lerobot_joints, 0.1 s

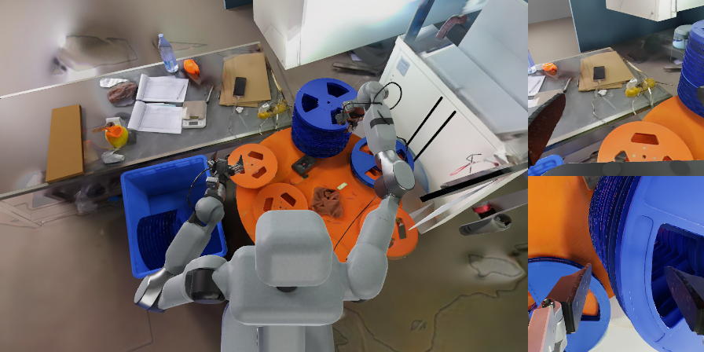R joints 24 63 -39 33 -15 14 -81, 738 -303 292, 27 9 -96, 91 31 28, 63. L joints 65 -48 -21 -132 -51 34 -28, 539 210 370, 95 -15 -26, -15 -99 0, 100. Camera -136 49 1463, 46 1 -89, 1 -100 -1
{"right_j1.pos": 24.0, "right_j2.pos": 62.8, "right_j3.pos": -38.9, "right_j4.pos": 33.1, "right_j5.pos": -15.0, "right_j6.pos": 14.2, "right_j7.pos": -81.5, "right_grip.pos": 63, "left_j1.pos": 64.6, "left_j2.pos": -48.2, "left_j3.pos": -21.1, "left_j4.pos": -131.9, "left_j5.pos": -51.2, "left_j6.pos": 33.5, "left_j7.pos": -28.3, "left_grip.pos": 100}

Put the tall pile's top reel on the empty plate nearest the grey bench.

{"right_j1.pos": 23.5, "right_j2.pos": 64.3, "right_j3.pos": -39.3, "right_j4.pos": 29.9, "right_j5.pos": -15.6, "right_j6.pos": 15.9, "right_j7.pos": -79.6, "right_grip.pos": 62, "left_j1.pos": 64.6, "left_j2.pos": -48.2, "left_j3.pos": -21.1, "left_j4.pos": -131.9, "left_j5.pos": -51.2, "left_j6.pos": 33.5, "left_j7.pos": -28.3, "left_grip.pos": 100}
